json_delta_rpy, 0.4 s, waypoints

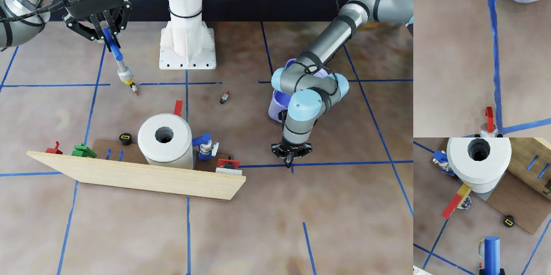R 426 -159 433, 1 1 -100, 44 -90 -1, 17. L 587 367 40, 16 19 -97, 11 97 21, 19. Camera 849 21 817, -42 6 -91, 5 100 4

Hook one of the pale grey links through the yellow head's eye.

{"right": {"position": {"x": 0.5, "y": 0.3, "z": 0.9}, "rotation": {"roll": 0.0, "pitch": 0.0, "yaw": -2.7}, "grip": 0.00}, "left": {"position": {"x": -25.9, "y": -92.4, "z": 108.1}, "rotation": {"roll": 1.0, "pitch": -3.3, "yaw": -36.1}, "grip": 0.00}}
